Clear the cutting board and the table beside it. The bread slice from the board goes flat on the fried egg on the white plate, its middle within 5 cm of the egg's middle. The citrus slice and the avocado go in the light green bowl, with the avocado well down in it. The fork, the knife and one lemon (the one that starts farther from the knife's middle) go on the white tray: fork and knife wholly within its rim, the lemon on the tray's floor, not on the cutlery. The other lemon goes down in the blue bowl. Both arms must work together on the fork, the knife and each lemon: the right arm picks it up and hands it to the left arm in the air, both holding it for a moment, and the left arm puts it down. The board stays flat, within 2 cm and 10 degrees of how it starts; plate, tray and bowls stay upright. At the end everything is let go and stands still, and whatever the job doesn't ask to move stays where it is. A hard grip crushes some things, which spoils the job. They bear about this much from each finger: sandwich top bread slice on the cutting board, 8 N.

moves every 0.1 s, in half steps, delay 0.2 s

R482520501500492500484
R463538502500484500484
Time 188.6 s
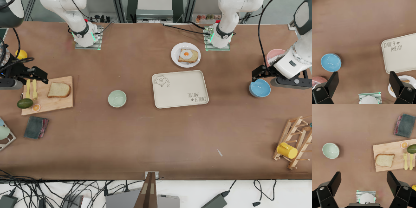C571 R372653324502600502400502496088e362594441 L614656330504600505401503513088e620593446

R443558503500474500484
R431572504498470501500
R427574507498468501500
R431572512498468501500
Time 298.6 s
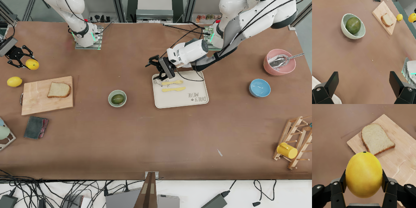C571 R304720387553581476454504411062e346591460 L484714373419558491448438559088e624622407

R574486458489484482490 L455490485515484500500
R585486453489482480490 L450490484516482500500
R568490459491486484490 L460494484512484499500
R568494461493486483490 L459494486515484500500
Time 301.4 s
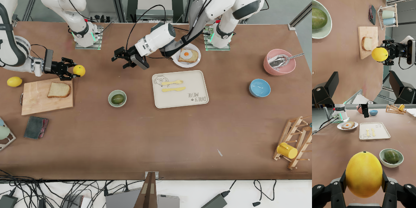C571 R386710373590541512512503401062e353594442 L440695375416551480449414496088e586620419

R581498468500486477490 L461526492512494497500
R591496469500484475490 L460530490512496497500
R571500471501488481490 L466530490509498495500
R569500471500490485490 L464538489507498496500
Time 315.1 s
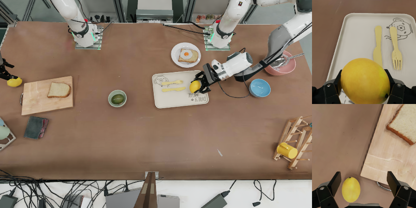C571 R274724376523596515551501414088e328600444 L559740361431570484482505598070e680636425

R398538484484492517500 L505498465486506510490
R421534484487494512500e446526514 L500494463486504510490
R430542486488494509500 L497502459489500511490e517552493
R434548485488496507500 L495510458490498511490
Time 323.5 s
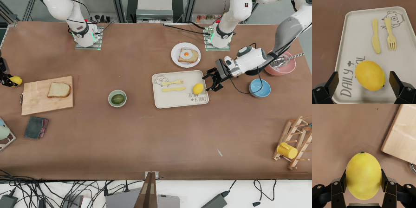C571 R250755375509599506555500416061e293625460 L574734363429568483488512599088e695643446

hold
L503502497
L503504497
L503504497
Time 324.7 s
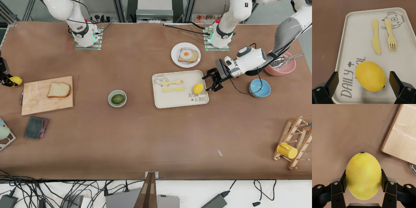C571 R250755375509599506555500416061e293625460 L574734363428568483488512599088e695644446

R500404500 L401474510525480508500
R501402504 L411480509524482504500
R512398505e543444522 L419484507522482498500
R522398506e547442521 L428486501524478496500
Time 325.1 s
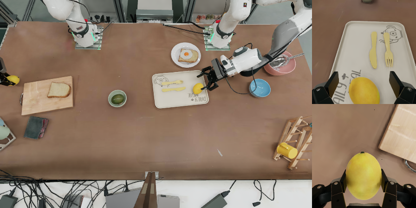C571 R249748375509599506555500416061e294623462 L563730364424564485481500598088e692644439

R528408505 L439488498519478493500
R552416507502502493490 L435486499519478493500
R573424510505504488490 L432486500521478492500
R581432509509504485490 L437486498519478493500
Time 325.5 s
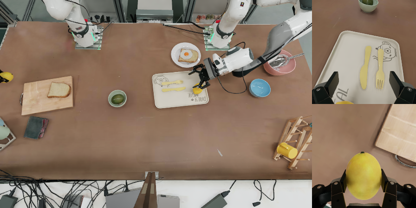C571 R249736374509599506555500417061e297619465 L549727366422561487473486595088e684639428

R594444510510504485490e540458504 L437484496517480493500
R602458510510504483490e536464503 L437482496515480496500
R612468507509508481490 L436480494515478496500
R591478509509510485490 L451482494511482495500
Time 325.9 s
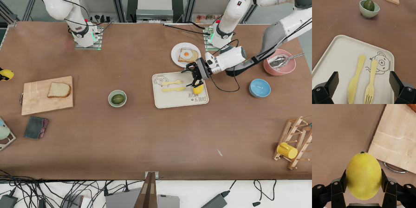C571 R259728374517598509555498416061e300616466 L538724368422561488466474591088e673632421

R593480508509510485490 L451482494511482495500
R597480507509510485490 L448480493513482494500
R609478506510510483490 L440476493514480496500
R589480507509510487490 L448478493510482497500
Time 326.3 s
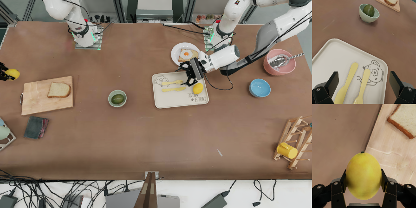C571 R271726373526596512553496416061e301615466 L529722369421561489461465585088e663628416

R591480509511510487490 L442474493510482497500
R595480508511510487490 L440474493512482497500
R605478507512510484490 L434472493514480498500
R589482507510510489490 L446472492510482497500
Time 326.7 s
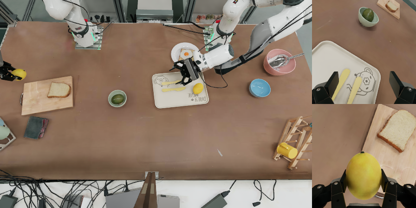C571 R284724373535593515551495414061e301614466 L520720369421560489456456579088e656625413

R591482507511510489490 L442470493508482498500
R597482505511510487490 L438468494510480497500
R607480507512512484490 L432466493512478499500
R588484505511510489490 L444470492508482498500
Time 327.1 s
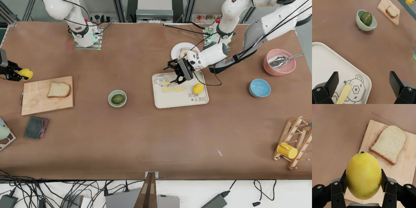C571 R296723372542589518549494413061e302614466 L511718370420559489452448571088e647624410

R590486505511510487490 L442468491508482498500
R596486503513510486490 L439468489508480500500
R608484500512512484490 L435466488511478501500
R591486499511510487490 L446468490508482500500
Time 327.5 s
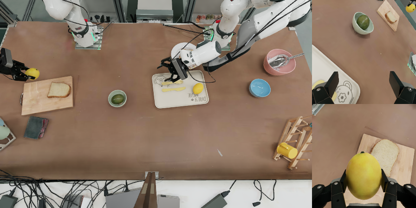C571 R308721372549585520547493412061e302614465 L502716371420559489449441563088e639622409

R595486498511510487490 L440466491508482500500
R599486498512510484490 L437464490508480500500
R609486498511512480490 L431462489511478501500
R593488498510510485490 L442462491506482500500
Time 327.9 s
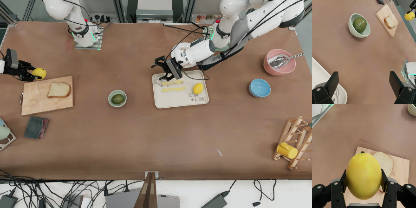C571 R319719372556580522545494411061e302613464 L493714372419558489446435554088e632621407

R596488495510510483490 L437458490506482500500
R602488494511512480490 L437456488509480502500
R613486490511512478490 L430454488511478503500
R595488491510512483490 L442458491507480502500
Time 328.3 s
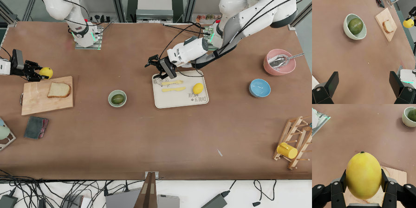C571 R331718372562574525543494410061e303613463 L484712373419558489444430544088e624621407

R599488490510512483490 L438456492507480502500
R603488489509514481490 L434452493509480504500
R612488487511514478490 L428448492511478503500
R596492487510514483490 L440450491507482504500
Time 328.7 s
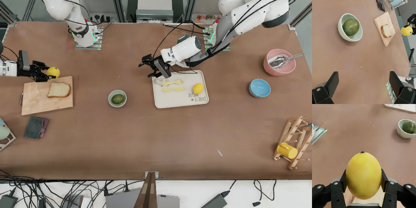C571 R343716372568568527542495409061e301615461 L475710374419557488443425534088e616621408

R598492488510514483490 L436448492507480504500
R602492487510514483490 L433446491509480504500
R613490489511514480490 L427444490512478505500
R594492489510514483490 L438444494507482504500
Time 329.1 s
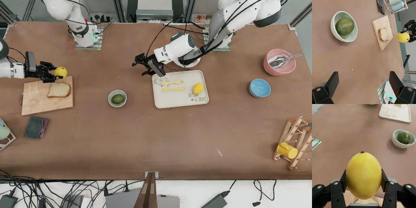C571 R355715372574561528539495408061e300617459 L466708374418556487442422523088e608621409

R598490488512514482490 L434442495508482506500
R600490488512514482490 L432440495510480506500
R611488489513516480490 L426440495512480507500
R594492489512514484490 L437440496508484506500
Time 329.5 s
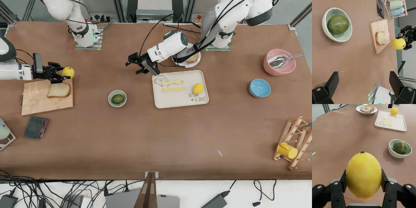C571 R367713371580553529537495407061e298619457 L457706375418556485443419512088e600621411

R597492491512514482490 L433438497510484506500
R599492490514514482490 L431440496512482507500
R607490490515514479490 L426440495514480507500
R591494492514514484490 L437440496510484508500
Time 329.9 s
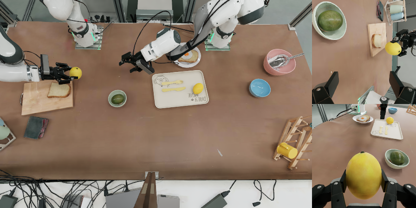C571 R380712370584546529535495406061e296623454 L448705375418555484444417501088e592622414

R594496494514514484490 L437440496508486506500
R598496495516514481490 L440444493506486507500
R604496495518514481490 L439450489506486507500
R586500496515514486490 L450450493504488507500
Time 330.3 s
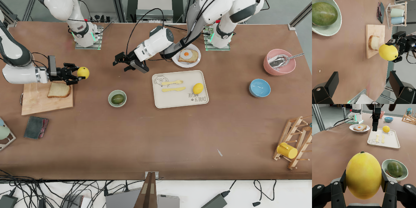C571 R392709369588537528533495406061e294627450 L439704375418555483445417491088e584623418

R582500499513512488490 L447454494502492508500
R575498501512512493490 L444460492500494506500
R569498504513512494490 L443464486500496506500
R559500505512510497490 L447466487498496507500
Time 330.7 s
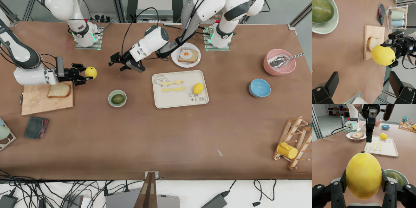C571 R404708369591529528531495405061e293631445 L434704375419556481446417487088e578624421

R553500506510510499490 L449466489498496509500
R547498506510510499490 L453468488498496509500
R543498505511510501490 L456468489498496509500
R539498506509510502490 L460466488498496509500
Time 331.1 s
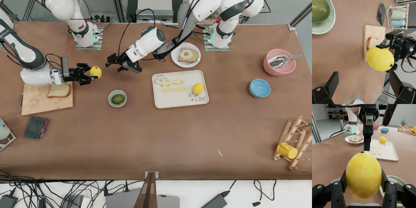C571 R411708370592526528530496405061e293633442 L430705374419556481445417487088e574627423

R537500507509510502490 L460464490498496507500
R537500507509508502490 L463462491498496507500
R537500507509508502490 L463460491498496507500
R536502505509508502490 L463458493498496509500
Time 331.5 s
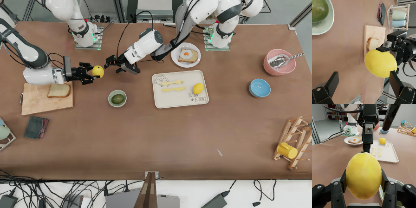C571 R414707370593526527529496405061e293633441 L427707373419556481446417487088e572629423

R530502504509510504490 L467456494498496509500
R526504503509510504490 L472454495498496509500
R519504503509510504490 L474454495498496507500
R517504502509510502490 L476452496498496507500
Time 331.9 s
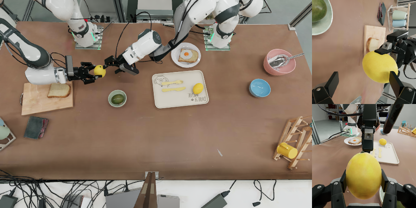C571 R417706371593526528530495405061e293633440 L425708373419556481446417487088e570631423

R515506502509510502490 L476452496498496507500
R515506502509508502490 L481456499500498506500
R514506505507506502490 L489470499
R507506504505504503490 L499484498
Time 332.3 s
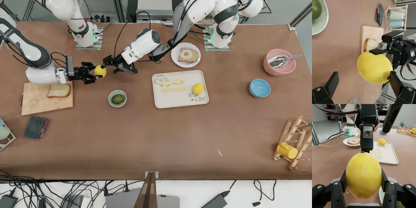C571 R417706370593525526528496404061e294633440 L423705372418554480447416486088e569631424

R502504501 L506496498
R500504500 L506500500
R498504499 L507500502
R496504501 L507500502
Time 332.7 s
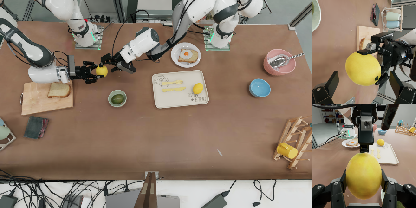C571 R419706371594524525525499403061e294633440 L421702372418553479449415486088e569631424

R496504501 L507500502
R496504501 L507500502
L507500502
L507500502
L505500503
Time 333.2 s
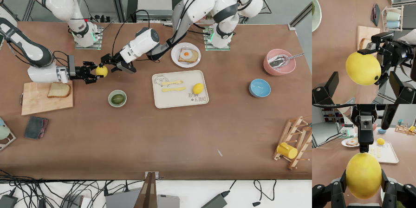C571 R419707371594525524525499403061e294632440 L422702372418553479449415486088e569631424

L505502503
L503502503
hold
hold
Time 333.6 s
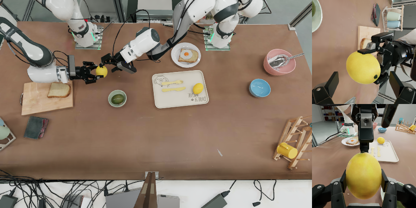C571 R419707371593526524525500403061e295631440 L422702372418553480448415486088e569631424

hold
hold
hold
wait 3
L482510494
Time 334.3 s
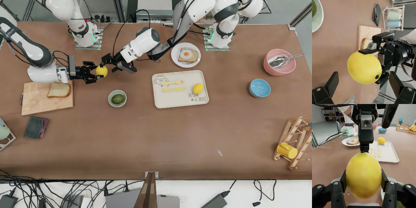C571 R419707371593526525526500403061e295631440 L422703372418554480448416486088e569630425

L469518492
L466520490
L458524489
L451526486
L448528485
L455526485
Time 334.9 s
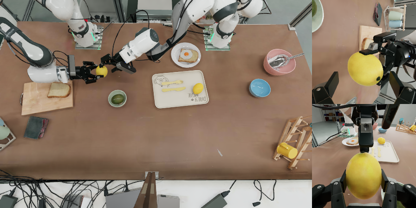C571 R419707371593526525526500403061e295631440 L421704372419555480447416486088e568631425

L457524485
L459522486
L461522486
L461522486
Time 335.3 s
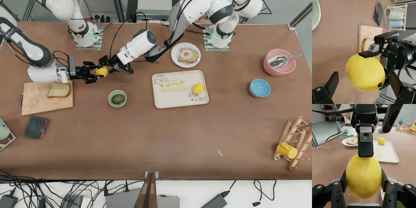C571 R419707371593526525526499403061e295631440 L418706372419555480447416486088e565635426

L459524486
L464522489
L468518490
L475516492
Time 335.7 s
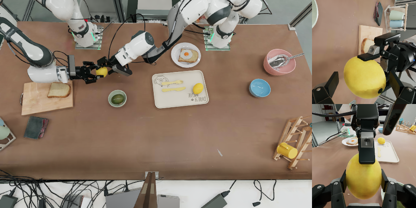C571 R419707371593526525526499403061e295631440 L415707371419555480447416485088e563637427

L477514492
L479514491
L480514493
L481510493
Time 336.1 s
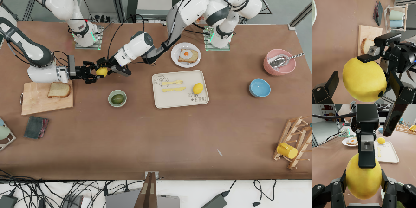C571 R419707371593526525526499403061e295631440 L414708371418554480448416485088e562639427

L483502492
L489494490
L494488491497500503460
L500488494496500501460
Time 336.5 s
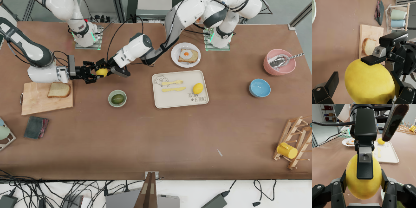C571 R419707371593525525526499403061e294632440 L412711371418554480448416485088e560642427

L503492497496500501460
L504496501498500501460
L504496501498500501460
L504498501498500501460
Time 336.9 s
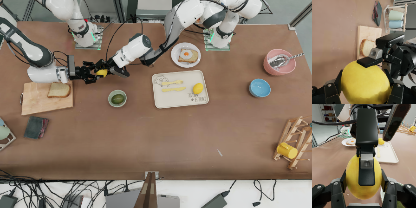C571 R419707371594525525526499403061e294632440 L411710369418553480449415486069e560643427

L504498501500500500460
L504498501
L505498503
L505498503
L504498501
L504498501
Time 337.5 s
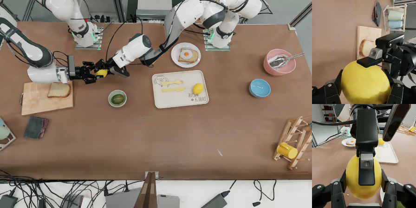C571 R419707371594525525526499403061e294632440 L411710369418553479449415486069e560643427

L504498501
hold
hold
hold
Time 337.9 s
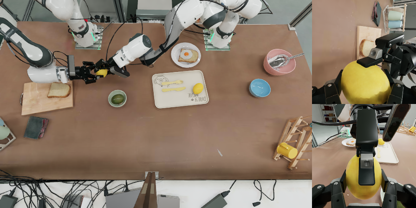C571 R419707371594525525526499403061e294632440 L412709370418553479449415486069e560643427

hold
R500502500502500501527
R500502500501500502527
R500502500501500502527
R500502500501500502521
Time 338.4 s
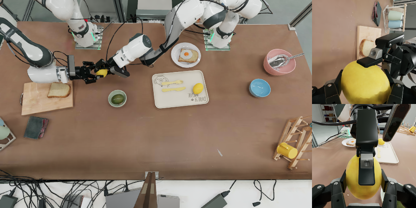C571 R419707371594525525526499403064e294632440 L412709370418553479449415486069e560643427

R478496494499500502509 L521502509
R456490489 L540506518
R429488484 L568506521
R407486479 L589506522499502496490
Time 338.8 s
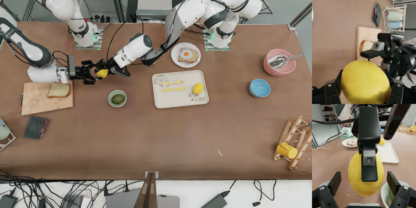C571 R418706371594525525526500403088e294632441 L413709369418553479449415486069e562641426

R421494482 L575504517
R428504488501502510460 L580504514502500493490
R440512493504506515460 L584504511504498491490
R441518495508510521460 L592504511504496491490
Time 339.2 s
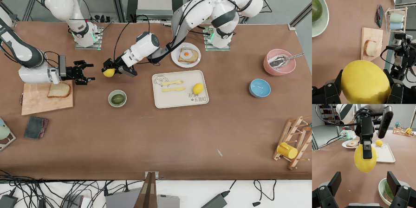C571 R409703368595522523523500403087e292631446 L424710371418553479449416485069e569635422

R454516500505506519460 L570502508504496493490
R451518503506510523460 L576502507506496492490
R450518507509514525460 L580502504506494492490
R446522508512518528462 L590502503508492492490
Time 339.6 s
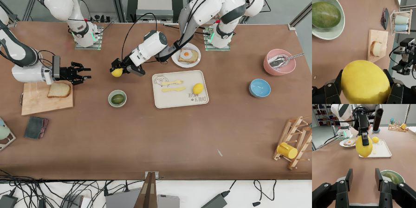C571 R402704366595524518517505402042e292629450 L435710371421557479445418484069e577627420

R455522508509516525477 L573500501509492494490
R452524507509518525492 L577498502509490494490
R451526503511520524500 L581498501509490494490
R448526499511524526500 L589498501511490493490
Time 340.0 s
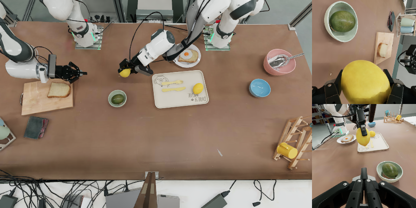C571 R395705366594531513509513401000e294624456 L447712371424561479441421482069e584621420

R458522499510520522500 L572494499509490495490
R456522499510520522500 L576494498509490495490
R454522498512522524500 L578492498509490495490
R447524495513524526500 L585492500511490493490
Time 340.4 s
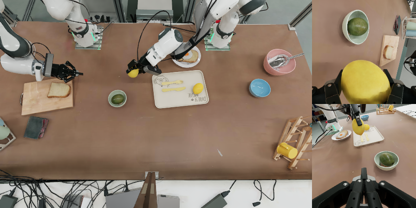C571 R388707366592538506498519402000e297619462 L460713371427565478439424479069e591615420

R456520497510520522500 L568490498509490495490
R454522498510520522500 L570490498509490494490
R451524496511522524500 L574490499511490493490
R447524495513524526500 L582490499511490493490
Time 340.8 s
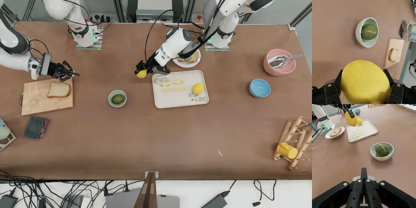C571 R382709366589545499487525404000e301614466 L472714371430568478436427476069e599611422

R456520497510520522500 L565486497509490495490
R453522496510520522500 L569486496509490495490
R449524495512522524500 L572486497509490494490
R442524493512524524500 L578484498511490493490
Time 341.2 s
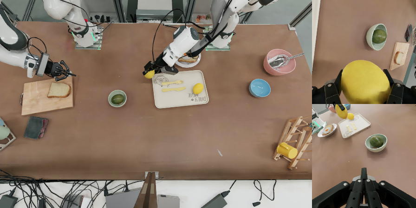C571 R376711366585553493475529408000e306610470 L484715371434571478434430472069e606607424

R453520494510520520500 L561482494509490495490
R451520494510520522500 L564480491509490494490
R448520493512522522500 L568480492507490494490
R442522491515524525500 L577480492509490494490
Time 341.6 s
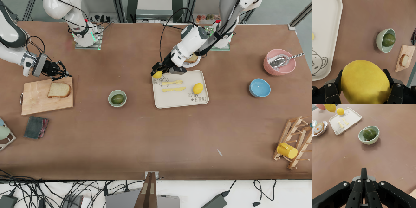C571 R369713365580560488463533413000e311606472 L497716371437575479432434468069e613603427

R450518493510520522500 L560478490505490497490
R448520491510520522500e547470498 L563480487505490495490
R446522492512520522500e547472496 L562478485505490495490
R440522491512524524500 L571478485505490495490
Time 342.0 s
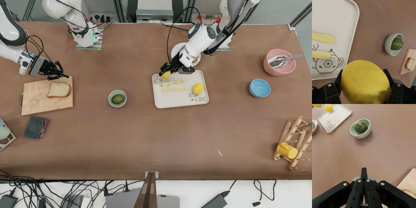C571 R363715365573566485451535420000e316602474 L509717371441578480430438464069e620600432

R448518491510518522500 L553474482503490495490
R446518492511518524500 L558476478503490495490
R442520493513518526500 L560476478502492493490
R434522493514520527500 L569474478502492493490
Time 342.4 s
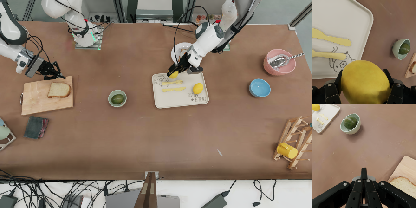C571 R357717365567572481440537429000e321600474 L522718372445581481429442460069e626597437

R443520495511516524500 L549472474501492496490
R440520493511516526500 L552472472499492496490
R436520494513516526500 L554472471499494496490
R431520491514520527500 L562470469498494494490
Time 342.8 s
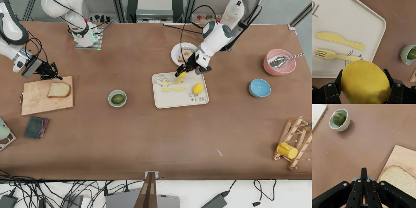C571 R351719364559578480430537439000e326597473 L534719373449584482428447455069e631595444

R440516493511514526500 L545466465
R438516492511514526500 L548464462497494497490
R433516491514516527500 L548464462499494498490
R427516489514520529500 L556462462499492498490
